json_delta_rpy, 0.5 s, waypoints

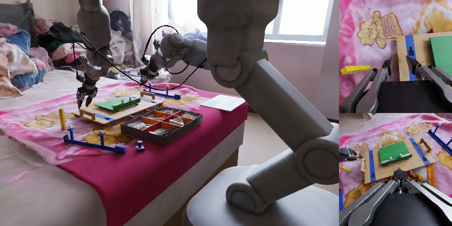R 433 62 167, 71 -13 -69, -27 -96 -9, 0. L 617 264 75, 50 2 -87, 2 -100 -1, 37. Camera -461 948 466, 59 -73 -33, -78 -63 0

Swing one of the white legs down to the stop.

{"right": {"position": {"x": -0.2, "y": 0.0, "z": -0.1}, "rotation": {"roll": 0.0, "pitch": 0.1, "yaw": -0.1}}, "left": {"position": {"x": 6.9, "y": -1.2, "z": -26.3}, "rotation": {"roll": 0.1, "pitch": 0.0, "yaw": -0.3}}}
